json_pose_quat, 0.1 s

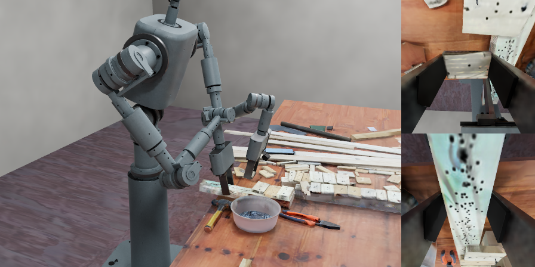R 312 -11 31, 20 -3 -98, 12 99 -1, 46. L 388 48 86, -22 3 -98, -13 -99 0, 56. Base. Camera 650 -1633 868, -25 90 -34, 96 27 0
{"right": {"position": [0.312, -0.011, 0.031], "rotation": [0.103, 0.062, 0.993, -0.009], "gripper": 0.046}, "left": {"position": [0.388, 0.048, 0.086], "rotation": [0.009, -0.992, 0.067, 0.109], "gripper": 0.056}, "base": [0.000, 0.000, 0.000]}

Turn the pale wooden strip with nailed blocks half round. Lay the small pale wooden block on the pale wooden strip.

{"right": {"position": [0.312, -0.011, 0.025], "rotation": [0.104, 0.061, 0.993, -0.007], "gripper": 0.001}, "left": {"position": [0.383, 0.011, 0.080], "rotation": [0.006, -0.992, 0.066, 0.110], "gripper": 0.045}}
